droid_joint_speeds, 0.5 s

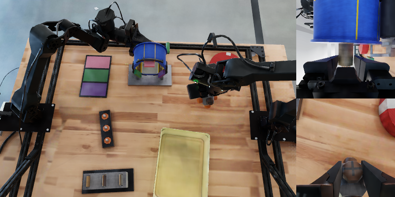R joints -16 85 52 -48 14 57, 115 -215 88, 27 6 -96, 26 -97 1, 24. L joints 52 137 73 65 69 -90, 289 18 130, -32 -95 1, 1 -1 -100, 30. Camera -232 -10 863, 37 3 -93, 4 -100 -1

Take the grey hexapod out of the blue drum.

[-0.44, 0.54, 0.52, -0.42, -0.57, -0.40, 1.00, 0.00, 0.00, 0.00, 0.00, 0.00, 0.00, 1.00]
